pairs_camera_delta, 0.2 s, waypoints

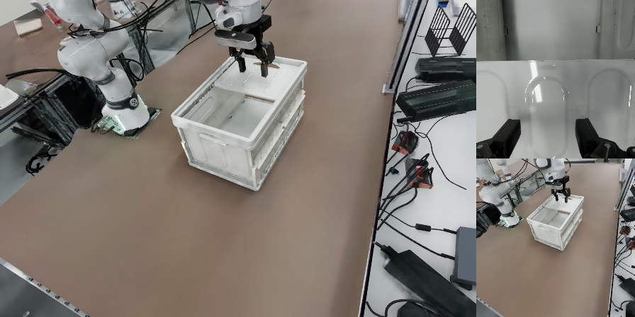R 53 -290 921, 15 61 78, -87 -30 39, 63. Camera 744, -12 -65 -75

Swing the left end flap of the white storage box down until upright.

position x=+3 y=+18 z=+18 rotation rx=+1.4 ry=+0.6 rz=-0.8 grip=+1
